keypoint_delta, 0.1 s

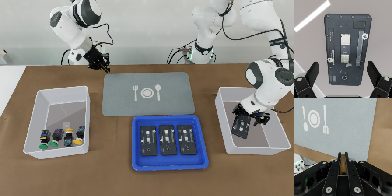R -198 737 712, 47 88 5, -88 47 -9, 11. L 505 827 456, 4 100 2, -90 2 44, 87. Camera 853, 2 81 58, 100 -2 0

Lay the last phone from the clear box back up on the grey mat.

R500500500490505498510495501 L498494498488498499495503491
